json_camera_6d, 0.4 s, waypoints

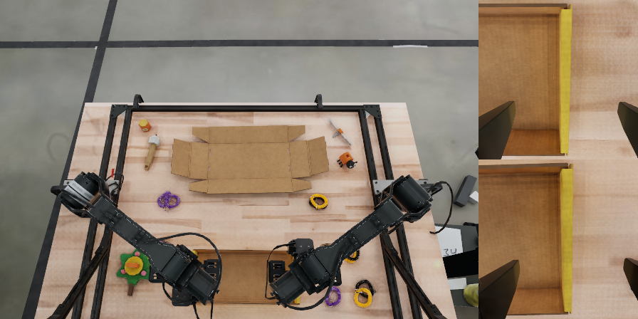R 170 329 914, 1 41 91, 100 2 -2, 79. L -140 323 920, 2 42 91, -100 0 2, 79. Camera 1047, -1 -41 -91
{"right": {"position": [0.170, 0.329, 0.914], "rotation": [0.024, -0.911, 0.412, 1.000, 0.018, -0.018], "gripper": 0.079}, "left": {"position": [-0.140, 0.323, 0.920], "rotation": [-0.009, 0.908, -0.418, -1.000, -0.001, 0.018], "gripper": 0.079}}

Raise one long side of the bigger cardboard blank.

{"right": {"position": [0.170, 0.330, 0.914], "rotation": [0.024, -0.911, 0.412, 1.000, 0.018, -0.018], "gripper": 0.080}, "left": {"position": [-0.077, 0.242, 0.950], "rotation": [0.384, 0.779, -0.497, -0.918, 0.381, -0.112], "gripper": 0.080}}
